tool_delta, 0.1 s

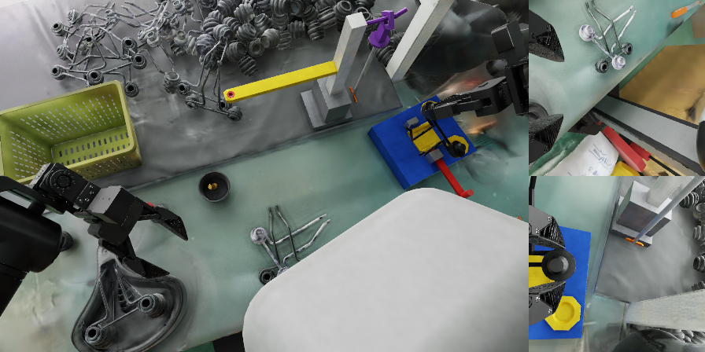R 401 764 395, -48 85 22, 77 30 56, 41. L -171 698 49, 62 68 -39, -39 -17 -91, 66. Camera 894, 0 96 29, 100 0 0

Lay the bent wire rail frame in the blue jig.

R508525500484492500459 L484523489499485513502
